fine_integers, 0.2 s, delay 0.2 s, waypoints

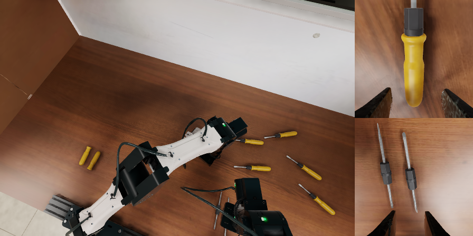R 188 -173 87, -1 0 -100, 1 -100 0, 26. L 374 -42 27, -1 0 -100, 93 -36 -1, 48. Camera 164 3 771, 38 15 -91, 36 -93 0
18821,-17295,8736,31413,224,-156,2551,37355,-4208,2712,-25841,-17756,101,4762

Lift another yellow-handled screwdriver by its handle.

18788,-17269,8765,31468,143,-235,2514,36992,-3722,1489,-25644,-17705,105,4834
